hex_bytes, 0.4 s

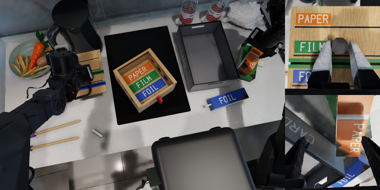R 429 620 368, 4 99 10, 79 3 -62, 71. L -225 586 281, -11 72 68, 98 -5 21, 20. Camera 743, 0 96 29, 100 0 0

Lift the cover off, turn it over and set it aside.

8829038A27B377A7EF4957446EA9829838346CEFFF
